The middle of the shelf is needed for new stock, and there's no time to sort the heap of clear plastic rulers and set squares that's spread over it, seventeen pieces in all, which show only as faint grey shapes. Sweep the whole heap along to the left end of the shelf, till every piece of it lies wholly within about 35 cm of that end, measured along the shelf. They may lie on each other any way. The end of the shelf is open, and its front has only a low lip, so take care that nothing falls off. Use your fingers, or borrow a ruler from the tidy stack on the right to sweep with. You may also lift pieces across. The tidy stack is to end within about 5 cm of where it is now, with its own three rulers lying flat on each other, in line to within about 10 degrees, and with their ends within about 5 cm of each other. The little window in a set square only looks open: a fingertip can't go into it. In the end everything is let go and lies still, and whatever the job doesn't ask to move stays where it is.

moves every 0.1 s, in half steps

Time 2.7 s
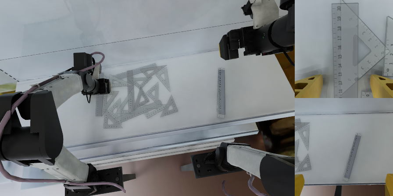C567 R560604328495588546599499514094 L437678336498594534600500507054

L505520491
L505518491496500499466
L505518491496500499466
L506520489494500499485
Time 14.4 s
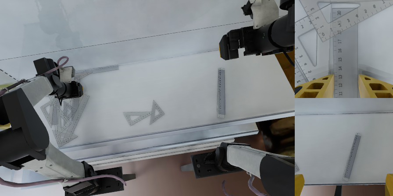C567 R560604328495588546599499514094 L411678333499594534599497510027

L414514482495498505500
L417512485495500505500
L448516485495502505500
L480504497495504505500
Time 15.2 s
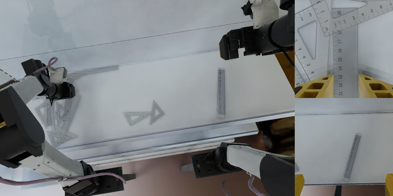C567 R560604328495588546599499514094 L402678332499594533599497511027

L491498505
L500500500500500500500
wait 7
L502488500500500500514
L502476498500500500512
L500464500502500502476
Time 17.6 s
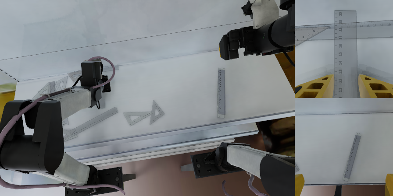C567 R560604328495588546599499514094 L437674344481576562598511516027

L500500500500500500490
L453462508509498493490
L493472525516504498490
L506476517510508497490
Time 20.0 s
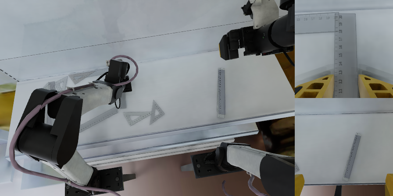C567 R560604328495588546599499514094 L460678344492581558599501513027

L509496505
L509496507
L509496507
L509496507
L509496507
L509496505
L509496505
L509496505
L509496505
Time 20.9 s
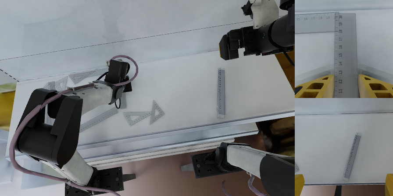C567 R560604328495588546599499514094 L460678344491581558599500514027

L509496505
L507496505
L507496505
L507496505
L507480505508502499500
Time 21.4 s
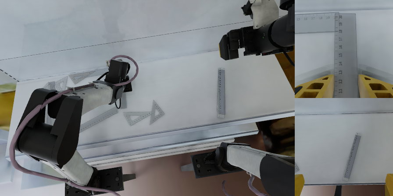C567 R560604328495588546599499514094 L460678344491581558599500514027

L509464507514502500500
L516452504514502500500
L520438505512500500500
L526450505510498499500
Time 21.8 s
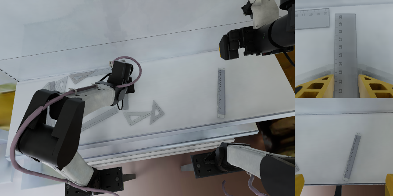C567 R560604328495588546599499514094 L464678342493582557599501511027

L526460514510496499500
L517470520510496497500
L507480523508494497500
L499492522506494499500
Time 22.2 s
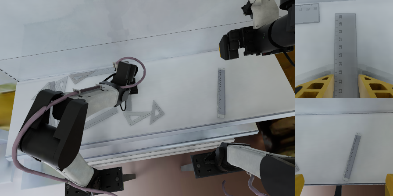C567 R560604328495588546599499514094 L467678341493582557599500512027

L497498522506496499500
L498496518
L496496512
L497496510
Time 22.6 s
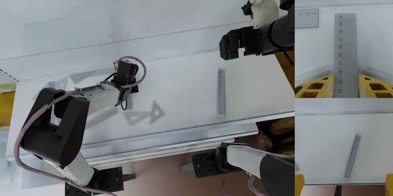C567 R560604328495588546599499514094 L467678343493581559599500512027

L497496510
L495496509
L495496509
L497496510
L497496510
L495496507500498500514
L495496507500498500507
L495496507
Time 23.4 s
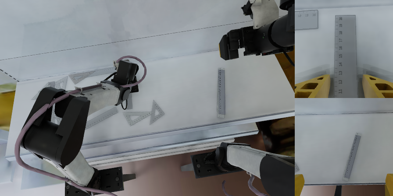C567 R560604328495588546599499514094 L467678343493581559599500512037

L495496505
L495496505
L495496505
L495496505
L495498505488498496500
L496500503474496495500
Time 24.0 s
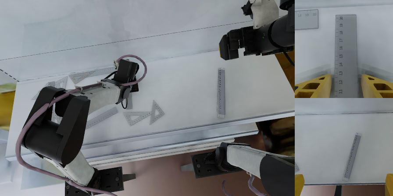C567 R560604328495588546599499514094 L467678343492583555599502513034

L501498504469496492500
L501500504465496487500
L501500504477498489487
L501500506491498489487
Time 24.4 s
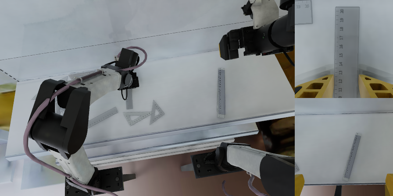C567 R560604328495588546599499514094 L468678343493591541599501514027

L497500504497498494494
L494500501497498496494
L494500501499498496494
L465504493499498496505
L436506483496498497500
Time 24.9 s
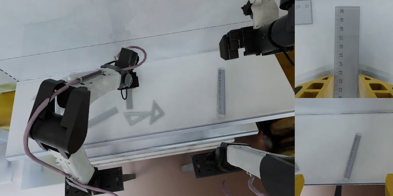C567 R560604328495589546599499514094 L468678343495591541599499514027

L432506481
L412504476
L407502473
L415500475
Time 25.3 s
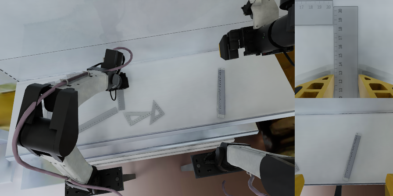C567 R560604328495589546599499514094 L457678342495592540599498516027

L412502476
L412504476
L420506477
L415510475
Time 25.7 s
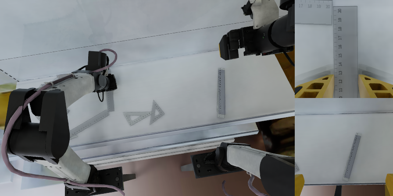C567 R560604328495589546599499514094 L446678341496591540599497516027

L411508472
L419502471
L415506471495502505500
L411498470
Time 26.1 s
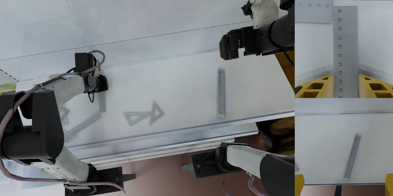C567 R560604328495589546599499514094 L438678340496591540599497516027

L411498470
L419498469
L441496476497506504500
L443498476
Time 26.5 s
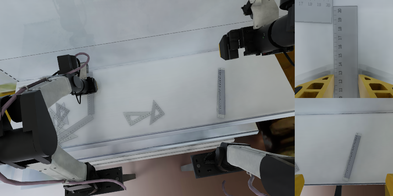C567 R560604328495589546599499514094 L425678338496592540599497516027

L446500479
L454504482
L479494493
L501484504500504500500
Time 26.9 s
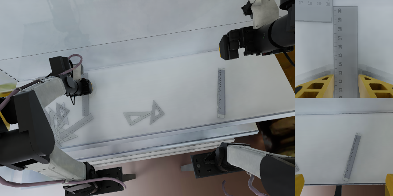C567 R560604328495589546599499514094 L420678336496592539599498516027

L501484506
L499484508
L495488505
L495492505
L500500500500500500500
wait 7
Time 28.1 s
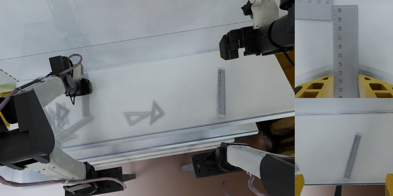C567 R560604328495589546599499514094 L420678336496592538599498516027

L500488500500500500520
L500476498500500500520
L498466500502500500511
L496454503
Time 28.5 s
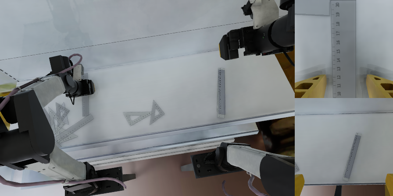C567 R560604328495589546599499514094 L421678334497594535599497516046

L505440505508500503491
L513426508510500503491
L556414505513522506500
L593408500515544508500
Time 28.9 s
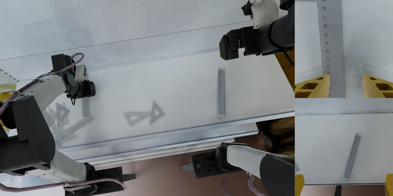C567 R560604328495589546599499514094 L425675331499595530599497513037

L629418487513568508500
L643436473509582509500
L652456462505590507500
L657468454503594506500
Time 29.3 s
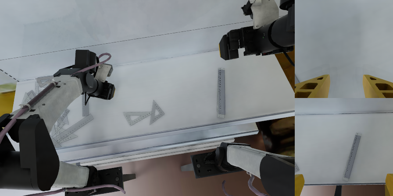C567 R560604328495589546599499514094 L451666326509596528595500468037

L658476452503594504500
L658476452504594503500
L657478454504594503500
L660480463504594501500
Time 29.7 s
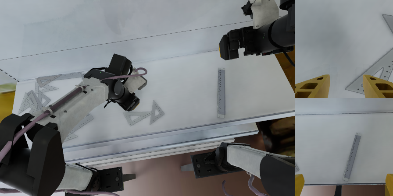C567 R560604328495589546599499514094 L477666316517597516567501426037

L664490467502594498500
L662498463500592500500
L654510464500576498500
L648518467503562494500
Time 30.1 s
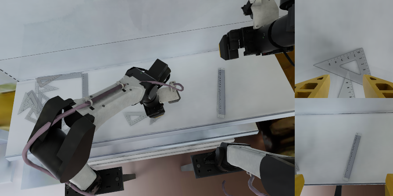C567 R560604328495589546599499514094 L503671308518598503528498404037

L604524479503536492500
L569526495505518491500
L537518507505508491500
L521516511503502492500
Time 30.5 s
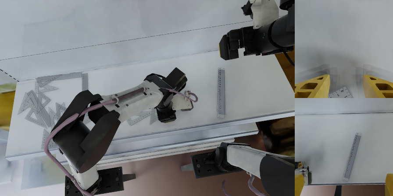C567 R560604328495589546599499514094 L512677306519598502517498401037

L516518504503502492500
L512522502503502494500
L507518495
L501516492
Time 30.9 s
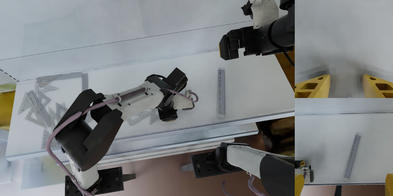C567 R560604328495589546599499514094 L514678308522598504517500401037

L499516490
L499516490
L499516490
L499516490
L499516490
L499516490
L470520486
L440522482496502499500
L430524479494502501500
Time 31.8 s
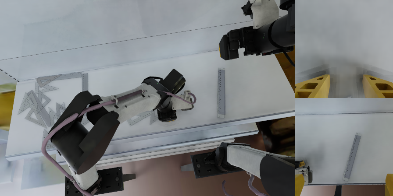C567 R560604328495589546599499514094 L513678307526597505517501401037

L406526475491500505500
L394526478493500507500
L382528480495496507500
L367524472493496509500
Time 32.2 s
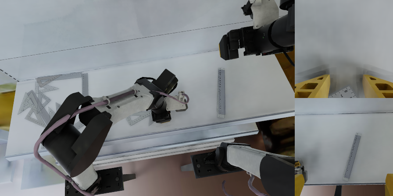C567 R560604328495589546599499514094 L509678306526597503516499401037

L338528472495492507500
L350526472494494511500
L354526473494494511500
L398532478496498514500
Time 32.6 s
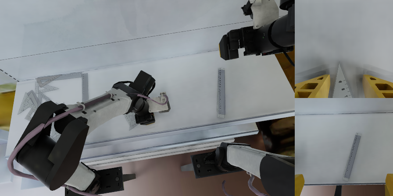C567 R560604328495589546599499514094 L493678305529596505519499402037

L395532470494498513500
L393534470494496513500
L389532469494494513500
L384534464494494515500
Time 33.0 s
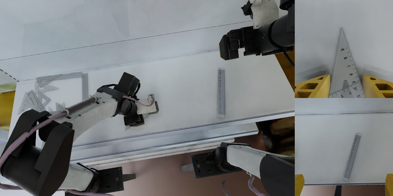C567 R560604328495589546599499514094 L482678303531595506521499402037

L390534465492494517500
L386536465491496519500
L380532462491496519500
L384530458491496521500
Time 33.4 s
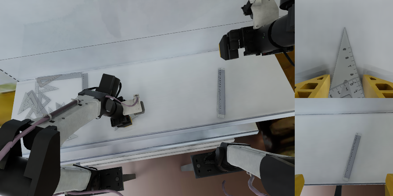C567 R560604328495589546599499514094 L471678303533594508524500403037

L385526456491496521500
L365528454491494521500
L388526461493498521500
L372528459493498519500
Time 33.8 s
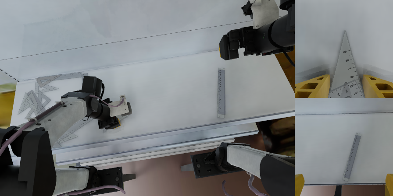C567 R560604328495589546599499514094 L460678302532594508528499404037

L371528457491498521500
L373526457493500519500
L391522457493504521500
L373522455491502521500
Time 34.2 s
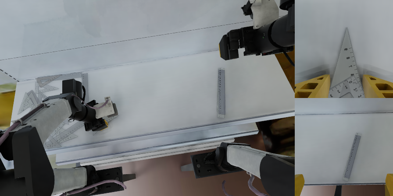C567 R560604328495589546599499514094 L445678300532594510532499405037

L396526460491504519500
L404530465491504519500
L408526466489502519500
L406524465489502523500
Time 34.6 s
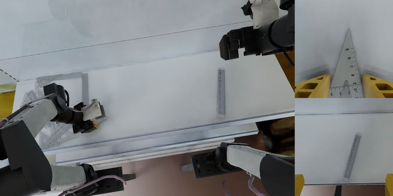C567 R560604328495589546599499514094 L435678299534593512533500406037

L412522464487502524500
L428522466486504526500
L461506473487504524500
L489488478487504524500
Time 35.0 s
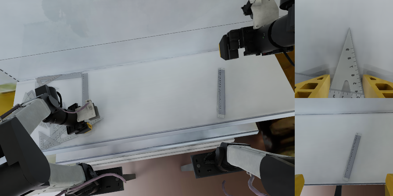C567 R560604328495589546599499514094 L431678298533594512533500406037

L488488480489502523500
L487492488494500517500
L486496498500498512500
L488498500501498510500
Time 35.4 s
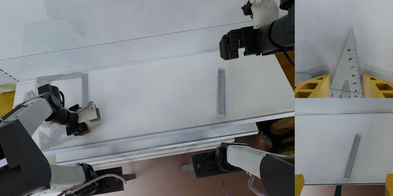C567 R560604328495589546599499514094 L430678295528596505532496405037

L500500500500500500500
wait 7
L471504494501500506500
L443510486500498512500
L420512483500498512500
L404512477498500512500
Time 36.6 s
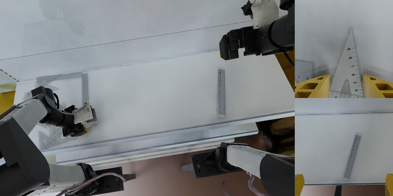C567 R560604328495589546599499514094 L425678295529595508534497406037

L422512480498502514500
L426510478496506516500
L428510476494506515500
L423512476492504515500
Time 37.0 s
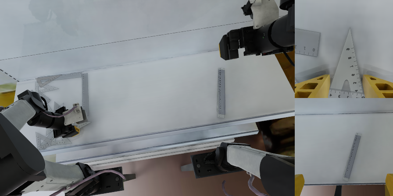C567 R560604328495589546599499514094 L417678294530595510533499406037

L437510475492504515500
L472494480492504515500
L502474484492502515500
L502476488492500515500
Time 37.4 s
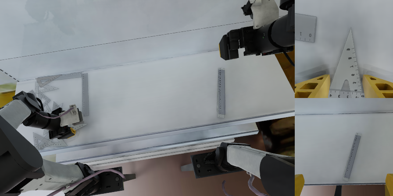C567 R560604328495589546599499514094 L415677292527596506532497405037

L497482496498498512500
L494492501503498508500
L494494501503498506500
L500500500500500500500
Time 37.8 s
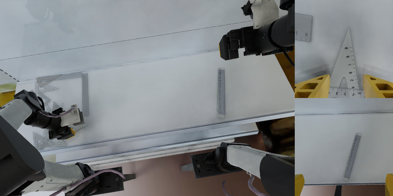C567 R560604328495589546599499514094 L415677292525597504532496405037

L500500500
hold
L497496504
L497496504
L497496504
L497496504
L497496504
L497496504
L497496504
L497496504
L497496504
L499496504
L499496504
L497496504
L498496502
L500496502
L499496504
L499496504
L499496504
L499496504
L497496504
L497496504
L497496504
L499496504
L499496504
L499496504
L500496502
L498496502
L503474504502500502509
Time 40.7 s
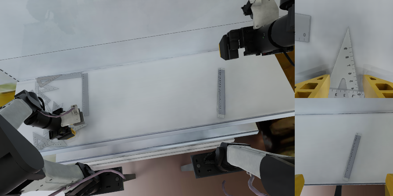C567 R560604328495589546599499514094 L415677291526597503532494405039

L509454505502500502509
L509428509506494503529
L506414517507488505524
L504400519512462502511
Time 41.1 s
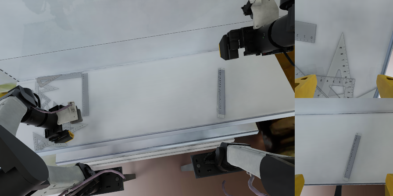C567 R560604328495589546599499514094 L417667291526597503535494406069

L503392523516436500500
L501382526519416496500
L500378528519404492500
L496378530520398488500
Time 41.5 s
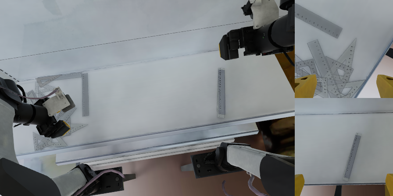C567 R560604328495589546599499514094 L417651294521596517561501421069

L494378529520394488500
L492378529518392486500
L492378527518392484500
L490382527518394484500
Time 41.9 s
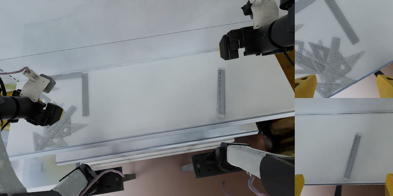C567 R560604328495589546599499514094 L415629299508592537594505467069

L490386527516398486500
L489408519511412489500
L486430512507426491500
L488464502503450494500
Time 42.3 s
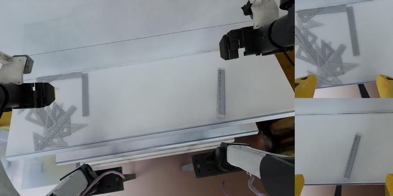C567 R560604328495589546599499514094 L415614303497589545600501505069

L488484500500468498500
L492496499498482500500
L494496499498490502500
L494496499500494502500
